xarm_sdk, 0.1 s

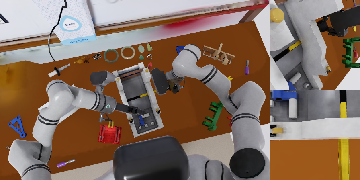R 333 -207 57, 0 0 -100, 99 11 0, 22. L 231 -34 181, -22 -68 -70, -34 -62 71, 20. Camera 118 7 975, 25 -6 -97, -22 -97 0
right.set_servo_cartesian([332.7, -207.2, 56.9, -180.0, -0.2, 96.0])
right.set_gripper_position(291)
left.set_servo_cartesian([231.4, -33.8, 180.8, 134.7, -5.2, -23.5])
left.set_gripper_position(261)

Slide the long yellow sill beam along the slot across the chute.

right.set_servo_cartesian([331.8, -195.0, 56.9, -180.1, -0.3, 96.3])
right.set_gripper_position(0)
left.set_servo_cartesian([231.2, -33.9, 181.1, 134.7, -5.2, -23.5])
left.set_gripper_position(270)
